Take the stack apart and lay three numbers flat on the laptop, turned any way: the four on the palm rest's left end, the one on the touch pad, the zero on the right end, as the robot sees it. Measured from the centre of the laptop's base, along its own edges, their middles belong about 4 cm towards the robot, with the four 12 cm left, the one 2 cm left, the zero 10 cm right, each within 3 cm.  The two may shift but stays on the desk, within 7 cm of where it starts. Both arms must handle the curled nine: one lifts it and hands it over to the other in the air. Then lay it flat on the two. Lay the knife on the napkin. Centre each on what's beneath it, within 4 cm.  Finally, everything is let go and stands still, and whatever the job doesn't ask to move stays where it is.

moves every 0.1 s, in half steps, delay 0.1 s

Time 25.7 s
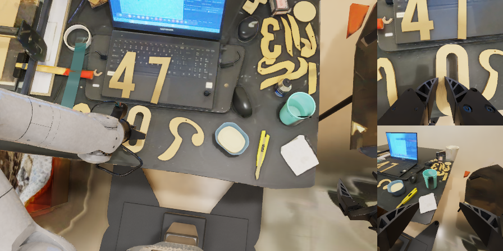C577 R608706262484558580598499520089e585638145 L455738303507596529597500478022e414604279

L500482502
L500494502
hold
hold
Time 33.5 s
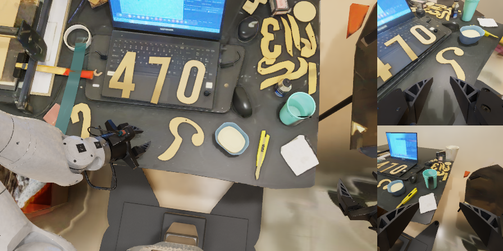C577 R608707262484558580598499520089e586638146 L469731295554577535555500416047e409604277

R475514523486482497500e542492532
R462520534480472495500e561488551
R450524543476466493500e574484570
R438528545474462493500e576484586
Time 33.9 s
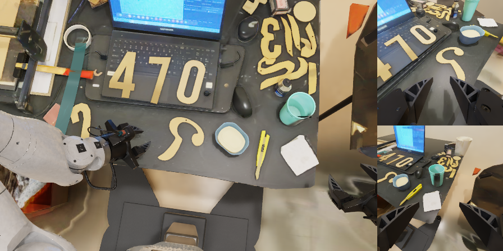C577 R602710267475568569594501534089e595636154 L469731295554577535555500416047e409604277

R428530546472458491500e575486602
R420532544471458487500e570488617
R412528543471456487500e558490625
R408526537473458487500e547494632
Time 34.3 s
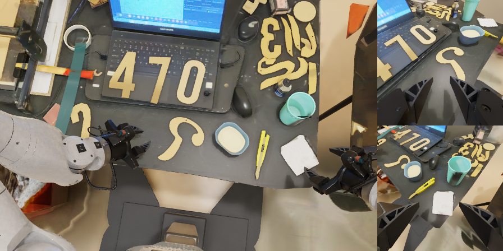C577 R587717275463582543581505559089e609633175 L469731295554577535555500416047e409604277

R410524533477460487500e533498629
R411522525479462487500e518504621
R419516518483468489500e507508608
R429512514488474493500e500506588
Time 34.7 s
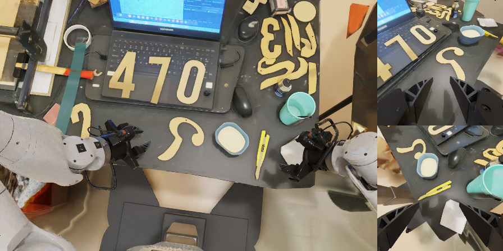C577 R569722281463591518563510577089e615633200 L469731295554577535555500416047e409604277

R446508509492480492500e495504568
R468504504496488496500e496502540
R486502503e499502516
hold
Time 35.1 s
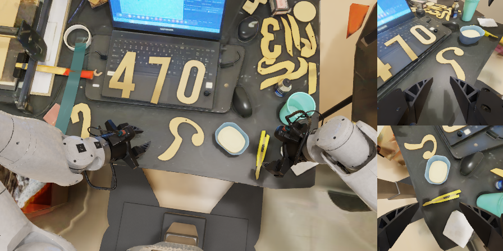C577 R560723282465593509553512584089e615634212 L469731295554577535555500416047e409604277

hold
hold
hold
R494500504e498500508
R479504515e495502526
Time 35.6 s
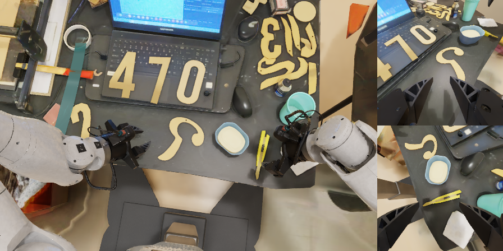C577 R560723282465593509553512584089e615634212 L469731295554577535555500416047e409604277

R458510532502498502500e491504551
R436516543502498504500e484504573
R421520552500498504500e475504589
R409522557502498504500e463504602
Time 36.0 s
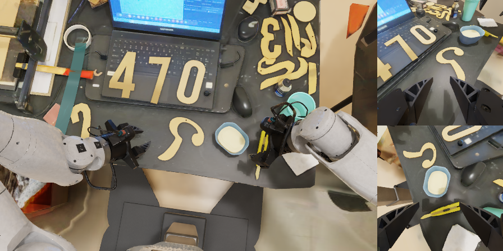C577 R549726290463592510553512584089e612635224 L469731295554577535555500416047e409604277

R401526557e451502607
R398530551502498496500e437500609
R396532547502498492500e425498608
R398532539502500492500e417496598
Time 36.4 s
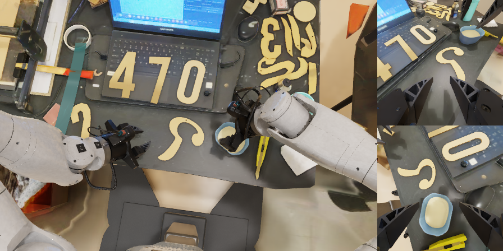C577 R528731301463592511554511584089e602635245 L469731295554577535555500416047e409604277

R408530535503500490500e414496586
R419528528505500486500e414494572
R431522522505502486500e419494560
R445518513503500488500e430494544
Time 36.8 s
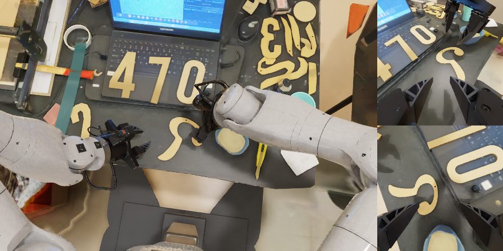C577 R510737308470594514556505583089e585634262 L469731295554577535555500416047e409604277

R460514510504500492500e447496531
R478508507504500494500e469498518
R494502504e486498507
hold
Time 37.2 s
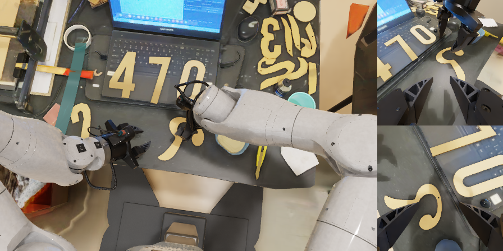C577 R503740310475596516556500583089e575634268 L469731295554577535555500416047e409604277

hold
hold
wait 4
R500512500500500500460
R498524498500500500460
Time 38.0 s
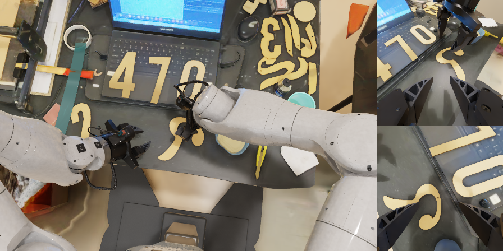C577 R503740310476596517556500583082e575634268 L469731295554577535555500416047e409604277

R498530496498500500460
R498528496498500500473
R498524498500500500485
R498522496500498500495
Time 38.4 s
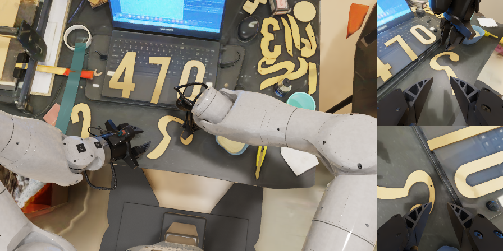C577 R503744310476596516557500582034e573636269 L469731295554577535555500416047e409604277

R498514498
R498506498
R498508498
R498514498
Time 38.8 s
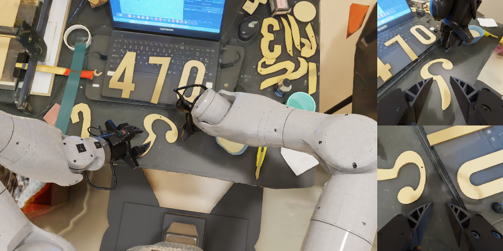C577 R503747310477596516556500583030e572638269 L469731295554577535555500416047e409604277

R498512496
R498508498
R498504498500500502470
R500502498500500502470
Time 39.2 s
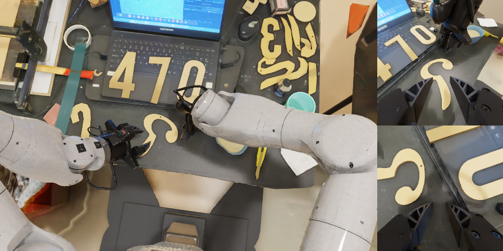C577 R502749310476596516556500583023e572639269 L469731295554577535555500416047e409604277

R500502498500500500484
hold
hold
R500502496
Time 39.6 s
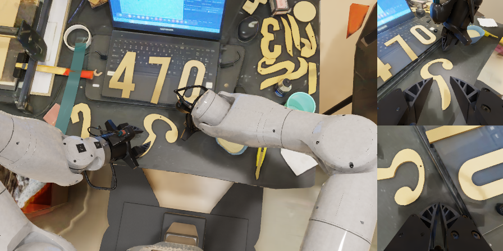C577 R503749310476596517556499583000e572639269 L469731295554577535555500416047e409604277

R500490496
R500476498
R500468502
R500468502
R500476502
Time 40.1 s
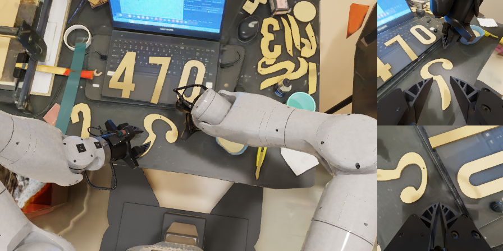C577 R502745309476596516556500583000e573637269 L469731295554577535555500416047e409604277

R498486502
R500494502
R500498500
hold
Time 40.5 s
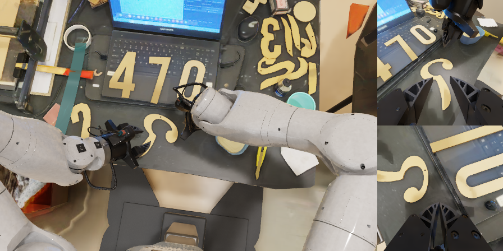C577 R502743310476596516556500583000e574635269 L469731295554577535555500416047e409604277

R500486502500500502530
R500474502500500502530
R500480502500500500520
R500494500
hold
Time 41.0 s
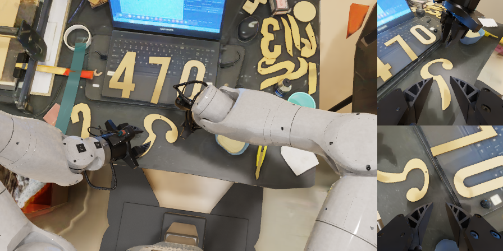C577 R502740310476596516556500583028e575634269 L469731295554577535555500416047e409604277

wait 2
L476498499500498500500e483496489
L425496490500490502500e446492461
L397496475500484500500e421492440
L422498472500484498500e435498447
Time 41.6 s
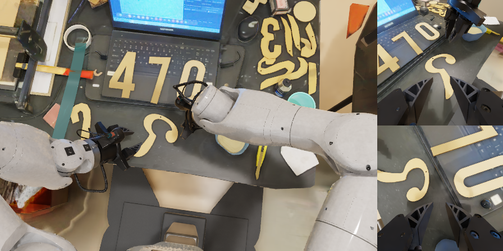C577 R502740310476596516556500583028e575634269 L460731293552577537558501418047e403603273

L467498488500492498500e469500474
L494498498
hold
hold
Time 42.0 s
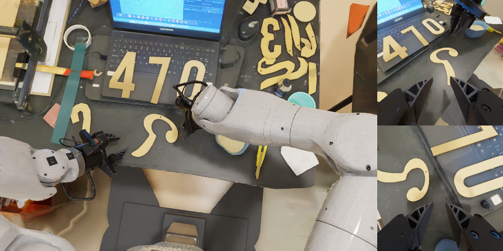C577 R502740310476596516556500583028e574634269 L453730290551577539561500421047e396603267

hold
R476506505e476502509
R423516514500502500500e423506530
R375522514500502500500e378510538
R388518508e391508528
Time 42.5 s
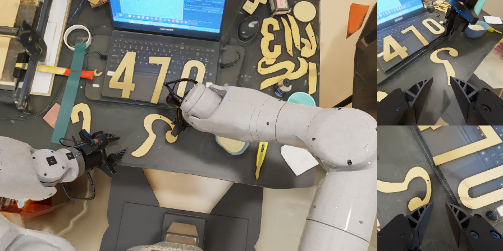C577 R492741312476596517558500582028e567634272 L453731290551577539561500421047e396603267

R448508503e448504511
R492504502
hold
hold
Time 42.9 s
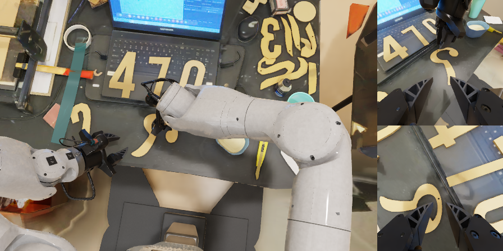C577 R482742313476596517557500582028e555635275 L453731290551577539561500421047e396603267

hold
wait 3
R500512500
R500520500
R498522498
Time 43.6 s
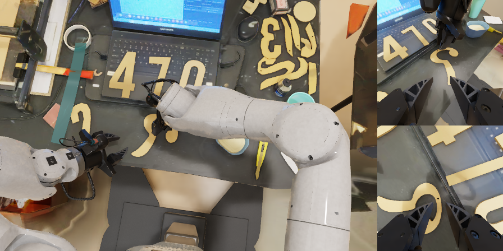C577 R482744313476596517557500582028e554636275 L453731290551577539561500421047e396603267

R496518498
R498516500
R498516500
R498508500
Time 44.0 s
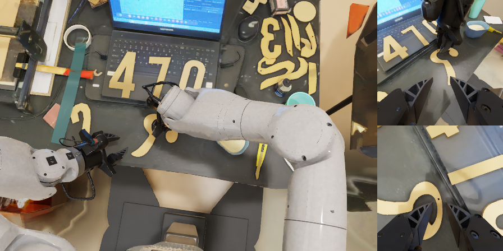C577 R482748312476596517557500582028e553638274 L453731290551577539561500421047e396603267

R498504498
R498502500
R498502500500500502471
R498500500500500502471
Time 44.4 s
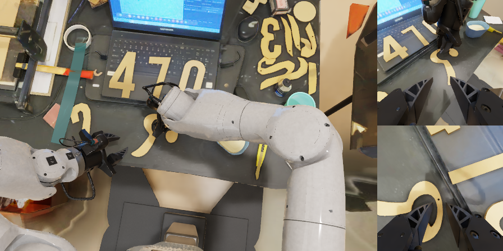C577 R482749312476596517557500582022e553639274 L453731290551577539561500421047e396603267

R500500500500500500485
R502500502500500500487
R500500502500500500487
R500500500500500500487
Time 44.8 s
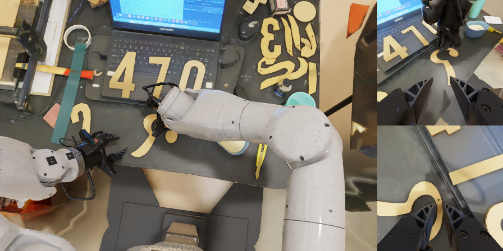C577 R482749312476596517557500582013e553639274 L453731290551577539561500421047e396603267

R500488500
R500476500
R500468502
R500466504
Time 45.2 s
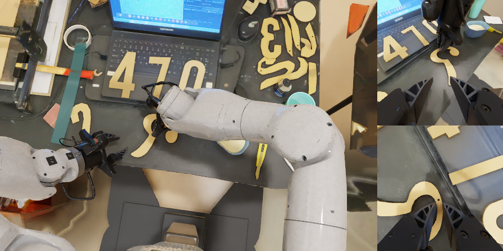C577 R482747312476596516557500582013e553638275 L453731290551577539561500421047e396603267

R500474502
R500486504
R500494502
R500496502
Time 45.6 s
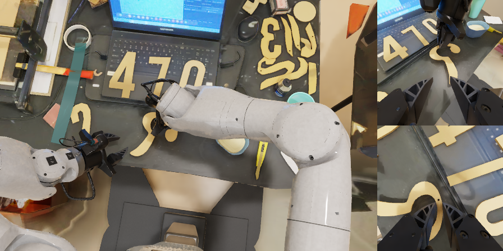C577 R482743312476596516557500582013e554635275 L453731290551577539561500421047e396603267

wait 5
R476484505e486498503
R433454513500504500490e458496506
R417446514e450496505
R448468505e472498501
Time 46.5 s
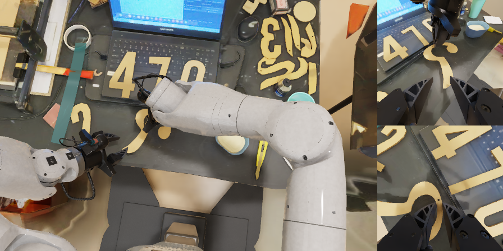C577 R475737314477596516559500581013e551635275 L453731290551577539561500421047e396603267

R488494501
hold
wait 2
R500490500
R498478498
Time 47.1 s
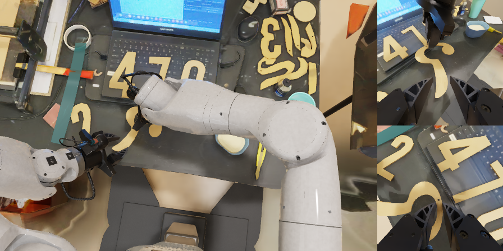C577 R471734314476596517559500581013e548634275 L453731290551577539561500421047e396603267

R496478500
R498480502
R500478500e494466500
R500484502e494470500
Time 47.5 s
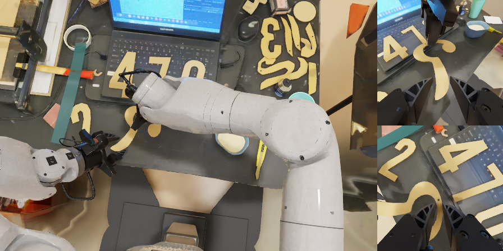C577 R470730314476596517559501581013e548632275 L453731290551577539561500421047e396603267

R500494502
hold
hold
hold
L500500500500500500460
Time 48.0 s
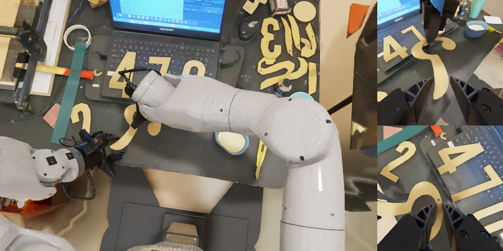C577 R470729314477596517559500581013e548629275 L453731290551577539561500421047e396603267

L500500500500500500460
L500500500500500500469
L500500500500500500472
L500500500500500500472
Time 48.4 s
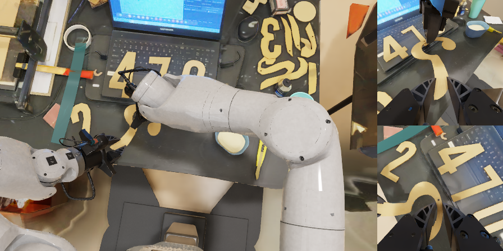C577 R470729314477596517559500581013e547629275 L453731290551576539561500421030e396603267

L500500500500500500472
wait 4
R500500500500500500515
R500500500500500500515
R500488500500500500511
R502476500
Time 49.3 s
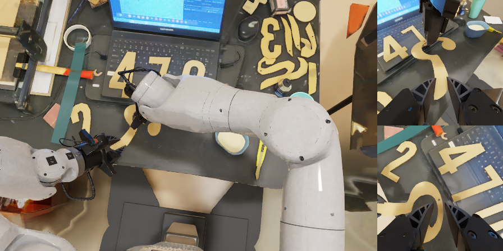C577 R470729314476596517559500581026e547628275 L453731290551576539561500421030e396603267

R502470504502500500524e498464498
R504470506502502500524e496462496
R504472504502500498513
R502484502
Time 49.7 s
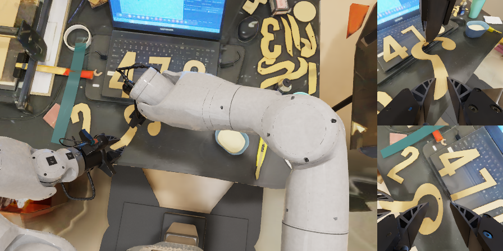C577 R470723314476596517559500581049e547623275 L453731290551576539561500421030e396603267

R502494502
hold
hold
R502500504
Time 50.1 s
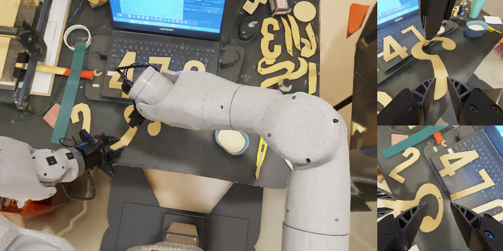C577 R470722314476596517558500581050e547621275 L453731290551576539561500421030e396604267

R502500504
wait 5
L490502507e496502496
L461512524502498498490e481510485
L420522538506496498490e463520472
L382534538506494500490e452528460
L359542521e448534453
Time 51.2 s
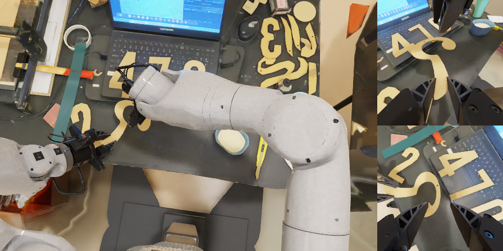C577 R470722314477596517559500581050e547621275 L442734295552575541562500421030e391606263

L352544498500498502490e449538449
L361544475496500504490e455536450
L386536468496502504490e466532458
L429522476e479520473
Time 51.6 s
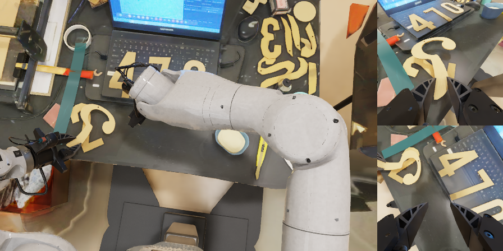C577 R470722314477596517559500581050e547621275 L416741294551576540562500421030e382612254

L471510489e491508488
L496502496
hold
hold
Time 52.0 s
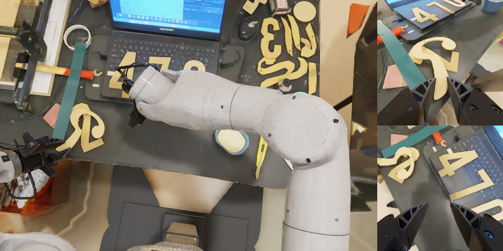C577 R470722314477596517559500581050e547621275 L408744291551576540561501421030e380615251

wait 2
L502512498
L504524498
L502526500498498500490
L500516500
L500508500
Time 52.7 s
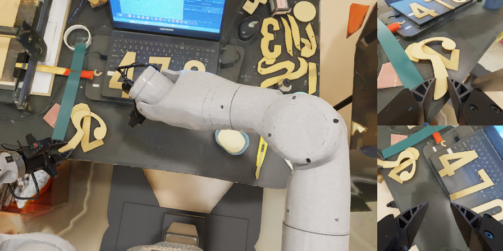C577 R470722314477596517559500581050e547621275 L408748291551576540561500421030e378619249

L498506500500500500514
L498502500500500500514
L500502500500500500511
hold
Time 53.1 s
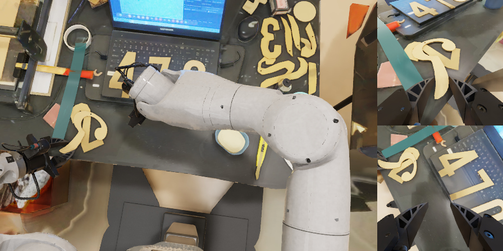C577 R470722314477596517559500581050e547621275 L408749291551576540561500421042e378620249

hold
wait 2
L498488500
L498476500
L500468504500500500540
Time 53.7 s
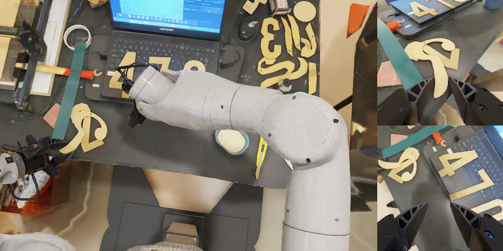C577 R470722314477596517559500581050e547621275 L408747290551576540562500421042e378618249

L502468504500500500540
L502468504500502502533
L500468502500502502514
L500468504502500500505
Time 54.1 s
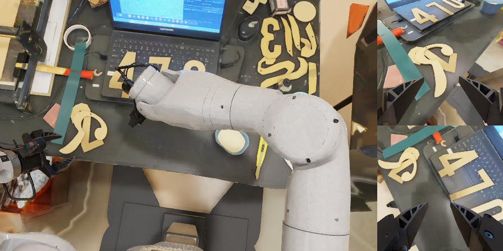C577 R470722314477596517559500581050e547621275 L408741290551577539561500421087e381612252

L500468502
L500468502
L500480504
L500492504
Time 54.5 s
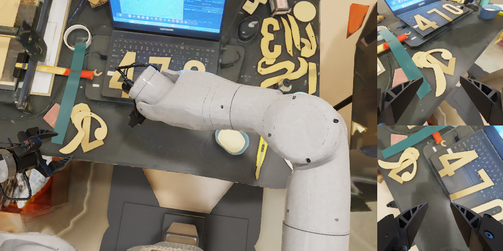C577 R470722314477596517559500581050e547621275 L408736290551577540562500421090e384607253

hold
hold
R510500503500502500500e508500500
R537506514502510502500e528498499
R575514526506522504500e556496493
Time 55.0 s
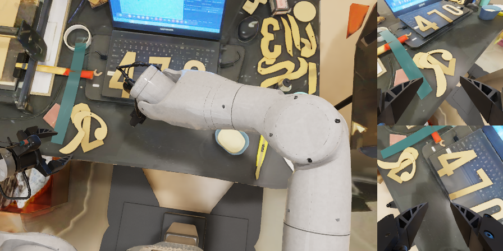C577 R472722315476595518560500580050e550621275 L408735291551577540562500421090e384606254

R618522530508532504500e581492486
R649526522508540502500e599492477
R673530507508550502500e612494464
R683530485506556504500e620496450
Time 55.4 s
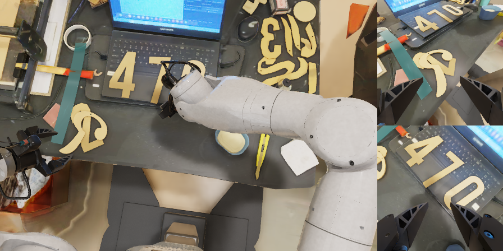C577 R497726321480593531579496562050e566620271 L408735291551577540562500421090e384606254

R688530456502562504500e621498436
R681530431500566504500e614502424
R662528408496564504500e604506417
R637524393492562504500e590508413
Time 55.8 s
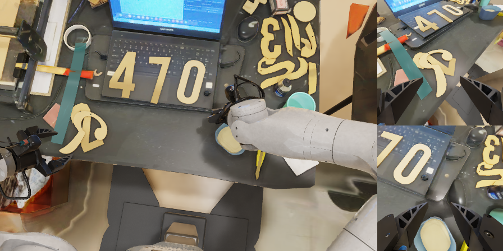C577 R535732312495592540598497519050e589621258 L408735291551576540562500421090e384606254

R607518390492558504500e574510418
R577514398492548504500e556510427
R550510415492536504500e539510444
R525504449496520502500e522506465
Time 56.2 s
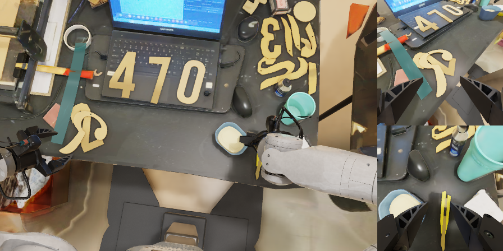C577 R556736291507593535598500480050e604623243 L408735291551576540562500421090e384606254

R507500480498508500500e507502488
R500500496
hold
hold
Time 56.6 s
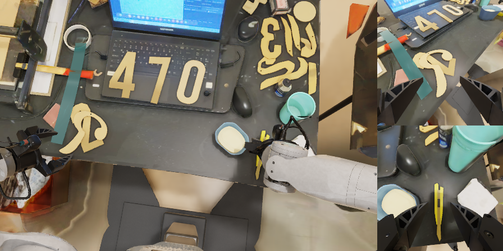C577 R558736287509594533597500474050e606623239 L408735291551576540562500421090e384606254

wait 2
R498512502
R498522504500498502500
R498528504
R500528504
R500526504500498498500
